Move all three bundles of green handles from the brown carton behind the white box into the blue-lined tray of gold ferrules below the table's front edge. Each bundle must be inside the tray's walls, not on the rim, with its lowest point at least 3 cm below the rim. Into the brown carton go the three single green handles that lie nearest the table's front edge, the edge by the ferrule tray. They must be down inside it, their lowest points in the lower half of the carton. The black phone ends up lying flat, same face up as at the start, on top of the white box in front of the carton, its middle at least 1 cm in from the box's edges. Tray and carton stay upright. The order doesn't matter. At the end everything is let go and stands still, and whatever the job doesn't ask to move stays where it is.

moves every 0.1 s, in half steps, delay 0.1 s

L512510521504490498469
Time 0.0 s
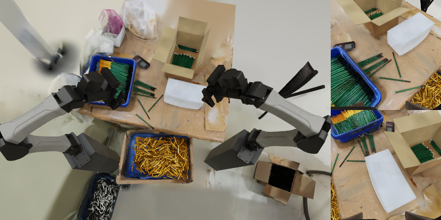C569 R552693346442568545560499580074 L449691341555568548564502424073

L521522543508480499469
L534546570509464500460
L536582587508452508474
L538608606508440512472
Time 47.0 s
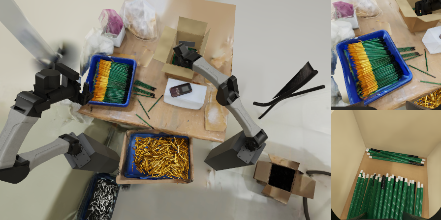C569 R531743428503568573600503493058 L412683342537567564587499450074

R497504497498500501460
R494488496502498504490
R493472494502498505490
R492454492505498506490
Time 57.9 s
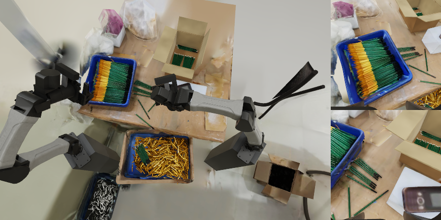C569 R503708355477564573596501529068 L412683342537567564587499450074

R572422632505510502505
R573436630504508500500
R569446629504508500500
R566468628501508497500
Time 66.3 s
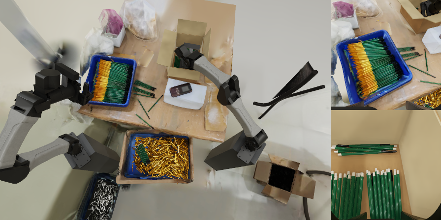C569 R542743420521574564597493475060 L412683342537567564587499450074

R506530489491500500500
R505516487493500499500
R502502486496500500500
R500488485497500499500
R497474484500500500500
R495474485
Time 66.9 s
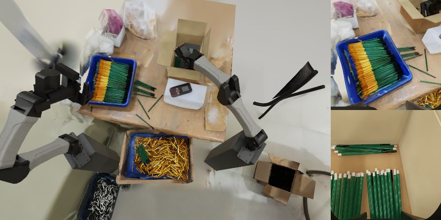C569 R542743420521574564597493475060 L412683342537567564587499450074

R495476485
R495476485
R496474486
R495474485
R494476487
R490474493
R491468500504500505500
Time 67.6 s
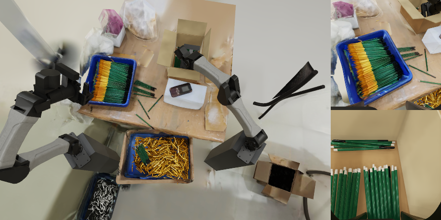C569 R543745417523575562596490475059 L412683342537567564587499450074

R491464504507500506500
R489464505507500506500
R491466504507498506500
R492466506507500506500
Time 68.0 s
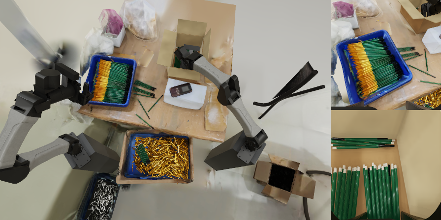C569 R543745417523576561596491475059 L412683342537567564587499450074

R492468506506500504500
R493474510508500503500
R494480511508500503500
R496486511505500502500
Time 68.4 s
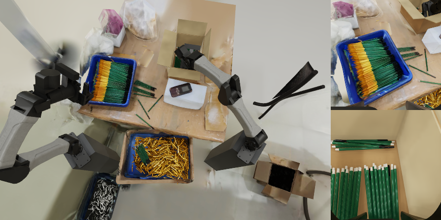C569 R542742417522575563597492475060 L412683342537567564587499450074

R498494505
R497504503
R498510501
R501518497
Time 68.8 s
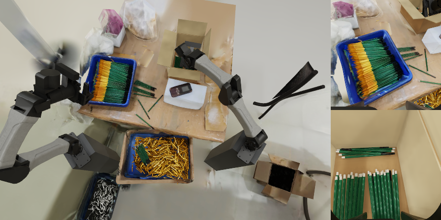C569 R541738419521573565597495475060 L412683342537567564587499450074

R501520497
R501522497
R501522497
R501524497
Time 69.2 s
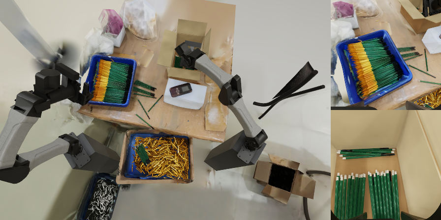C569 R541737419521573565597495475060 L412683342537567564587499450074

R502526495
R503524497
R503520497
R501514497
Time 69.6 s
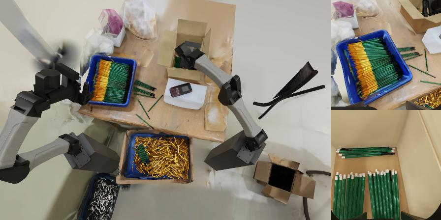C569 R542739419521574564597494475060 L412683342537567564587499450074

R501510497
R501506497
hold
hold
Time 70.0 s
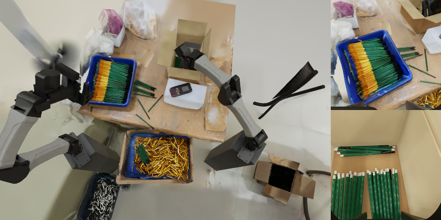C569 R542740418522574564597493475060 L412683342537567564587499450074

hold
R497496499
R497496499
R498494501
R500494500
R498494501
R498496501
R500496500500502500500
R501498497499502498500
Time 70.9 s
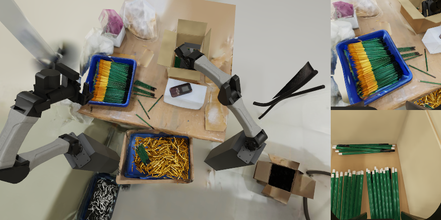C569 R542741418522575563597492475060 L412683342537567564587499450074

R504500494497504497500
R506506493496506495500
R505508496498506496500
R503508501
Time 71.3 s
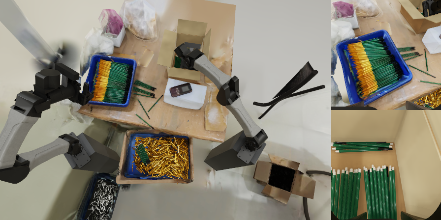C569 R543740417524576560596489475060 L412683342537567564587499450074

R503506501
R503506501
R503506501
R503506501
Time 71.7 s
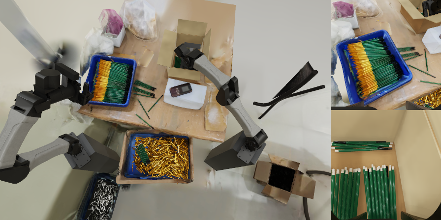C569 R543741417524576560596489475060 L412683342537567564587499450074

R503506501
R503506501
R501504502
hold
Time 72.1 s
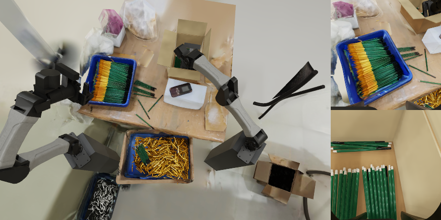C569 R543741417526575561596489473060 L412683342537567564587499450074

hold
hold
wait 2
R497512499
R497526497
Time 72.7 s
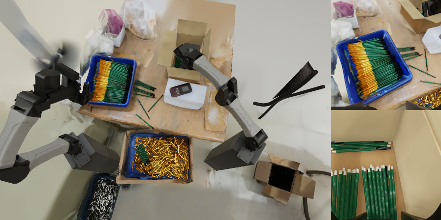C569 R543741417526575561596489472060 L412683342537567564587499450074

R499532498498498501505
R506522493497498499505
R502518495
R500524496
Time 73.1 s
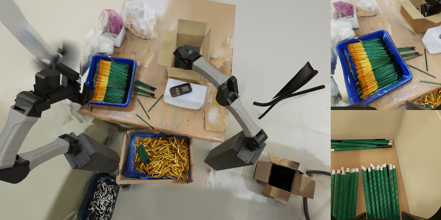C569 R543745417527574562595489472062 L412683342537567564587499450074

R498524495494498501500
R499524494494498501500
R498522495495498502500
R498522495495498502500
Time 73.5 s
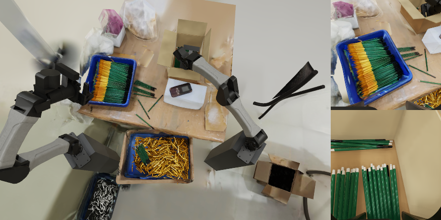C569 R543745417527574562595489472062 L412683342537567564587499450074

R498522495494498501500
R498524495494498501500
R498522495495498502500
R498522495495498502500
R499522494
R500522496
R500522496
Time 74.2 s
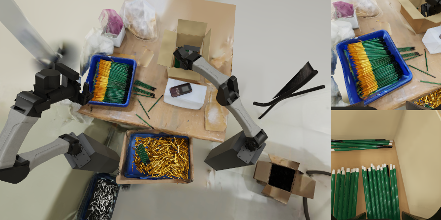C569 R543745417527574562595489472062 L412683342537567564587499450074

R500522496
R500522496
R497516499499498503500
R495512502502500504500
R493512503501500508500
R488510503501500513500
R500500500500500500500
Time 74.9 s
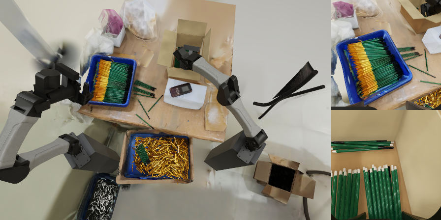C569 R542745418525573564596491472062 L412683342537567564587499450074

R500500500500500500500
R508500494
R508502494
R509502491
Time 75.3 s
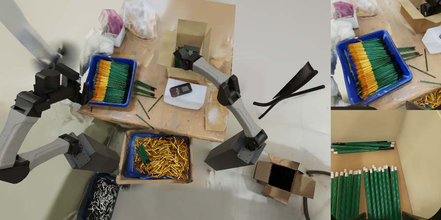C569 R542745419524572565596494472063 L412683342537567564587499450074

R510502489
R512502488496500495500
R513500490496500495500
R509500491
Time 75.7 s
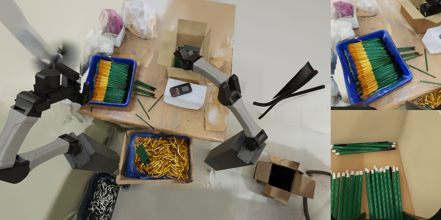C569 R541745419523572565596495472063 L412683342537567564587499450074

R503500497499500498500
R498498501502500499500
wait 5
R503500501500500500460
R503500501500500500460
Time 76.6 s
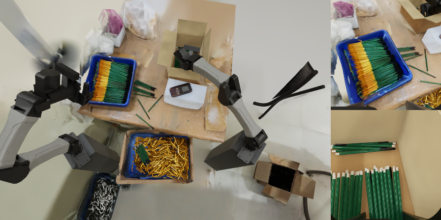C569 R541745419523572565596495472054 L412683342537567564587499450074

R500500500500500500460
R500500500500500500460
R500500500500500500460
R497484499503500501490
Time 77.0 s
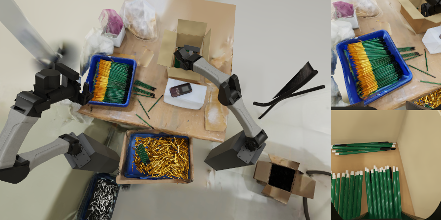C569 R541745419523572565596495472054 L412683342537567564587499450074

R494470496503500503490
R492458497506498504490
R491444500509496505490
R486430502511494504490
R480418504512492503490
R475404509516488502490
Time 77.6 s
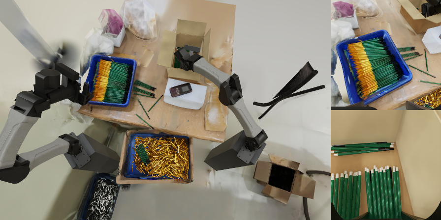C569 R542745419523572565596495472054 L412683342537567564587499450074

R468390512519484503490
R461374515521480504490
R454358519526478504490
R443338523529474507490
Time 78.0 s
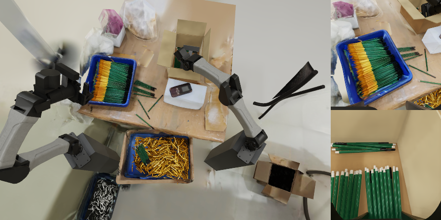C569 R541744418522572566597491477054 L412683342537567564587499450074

R443326530532472508490
R449316534536470506490
R455318531535466504490
R455312522535462504490
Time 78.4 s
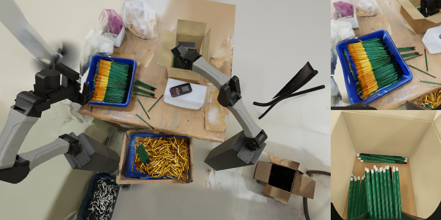C569 R534733421513565575599490492054 L412683342537567564587499450074

R451296513537458505490
R454286494536456508490
R463296475533456505490
R472326456528460503490
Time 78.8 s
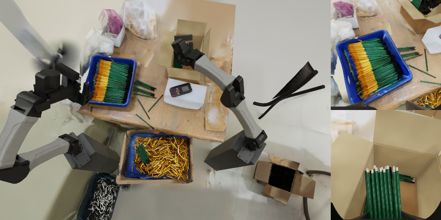C569 R528715423497555583599491509053 L412683342537567564587499450074

R474350446524462505490
R481370428519464504490
R484378420518466505490
R482380401517468508490
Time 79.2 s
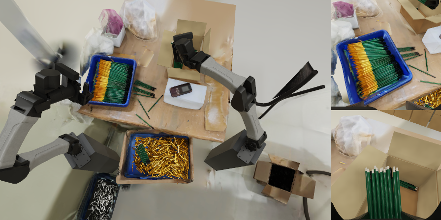C569 R525705413483551584596489526053 L412683342537567564587499450074

R478380387516470512490
R469394363513472514490
R465408347510474513490
R462432340506478513490
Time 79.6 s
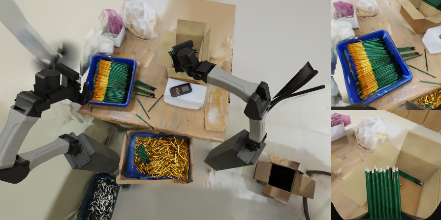C569 R521700391471551581591488541053 L412683342537567564587499450074

R462450342504484514490
R466466349503492516490
R470476354503496516490
R470484360500500515490
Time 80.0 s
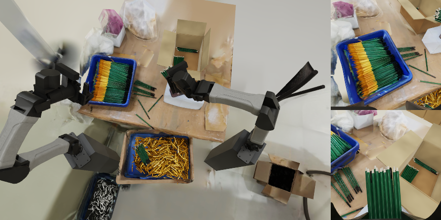C569 R514705362462555574584488552053 L412683342537567564587499450074

R468490363498502516490
R467496368497504519490
R466504369497504519490
R465518371496506515490
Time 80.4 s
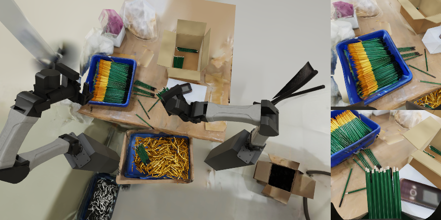C569 R509713337459558570582489557053 L412683342537567564587499450074

R461534373493506514490
R456556377491506510490
R454564378491506509490
R450566382490506511490
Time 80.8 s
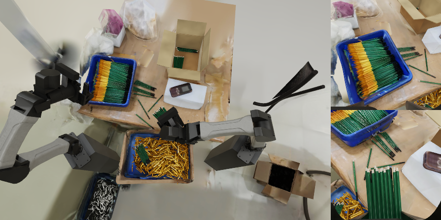C569 R506728314460563567580488559053 L412683342537567564587499450074

R436558382488508516490
R431552389487508521490
R429552394487508521490
R434558407487508519490
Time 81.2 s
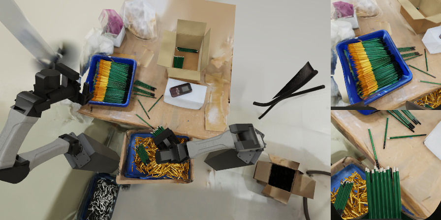C569 R503746295462567563579488560053 L412683342537567564587499450074

R437562417486508517490
R441574426485508515490
R440584428485506515490
R445600439487504515490
